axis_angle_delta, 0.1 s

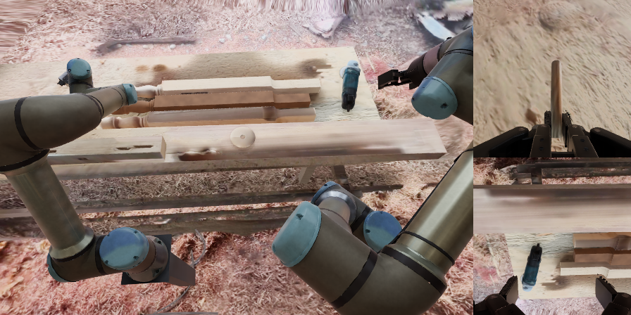R 371 -432 423, 46 1 -89, 2 100 2, 88. L 655 689 92, 25 43 -87, 87 -50 0, 15. Camera -162 43 1017, 48 -1 -88, -5 -100 -2

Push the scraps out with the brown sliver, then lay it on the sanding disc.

left position: 2.6 -4.3 1.0; rotation: -0.97 -0.14 0.20 5.6; gripper: 0.0
